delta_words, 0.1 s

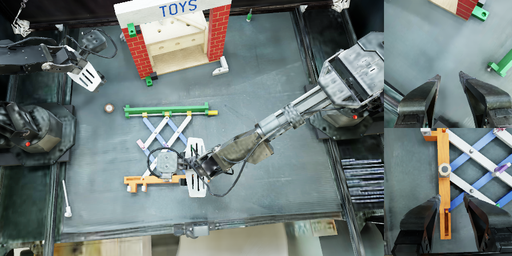R -39 764 123, -48 88 0, -2 -1 100, 34. L -293 723 408, 25 92 30, 71 4 -70, 26. Camera 818, -1 95 32, 100 1 0

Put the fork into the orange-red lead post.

R left 8 up 4 near 11 ccw 1 tipleft 1 open 1 L left 6 down 10 away 41 ccw 6 open 7
